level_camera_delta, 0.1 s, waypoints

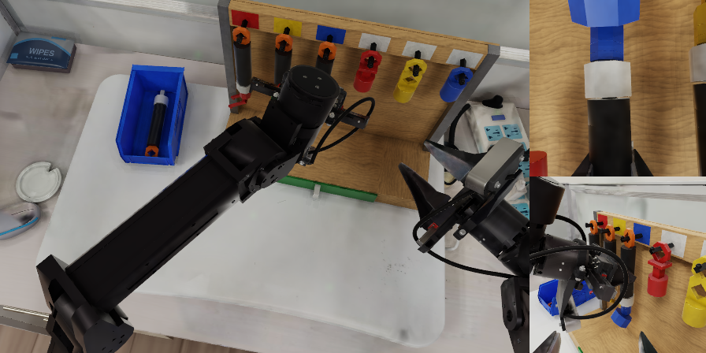R 196 525 260, -67 0 74, 74 4 67, 48. L 86 580 423, 34 45 83, -92 -1 38, 24. Camera 817, 0 91 41, 100 0 0

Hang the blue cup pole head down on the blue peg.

R500500500499500499501 L500500502500501501476
